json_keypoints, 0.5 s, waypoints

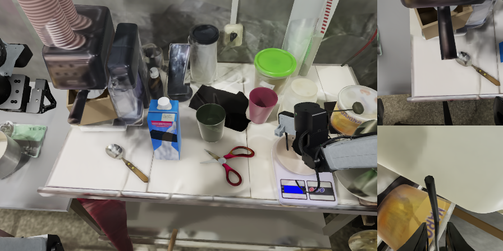R 446 -310 106, 83 -47 -31, 44 20 87, 18. L 274 401 317, 49 -1 -87, -3 -100 0, 98. Camera -86 16 721, 61 7 -79, 7 -100 -4
{"right": {"points": [346.5, -253.4, 142.8, 437.1, -314.1, 89.1, 454.0, -306.4, 122.5]}, "left": {"points": [215.5, 401.7, 421.4, 272.7, 341.5, 316.6, 275.8, 459.6, 317.0]}}

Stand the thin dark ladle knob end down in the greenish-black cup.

{"right": {"points": [357.1, -257.4, 138.5, 448.5, -316.0, 83.8, 465.8, -307.6, 117.7]}, "left": {"points": [215.5, 401.7, 421.5, 272.8, 341.5, 316.7, 275.8, 459.6, 317.1]}}
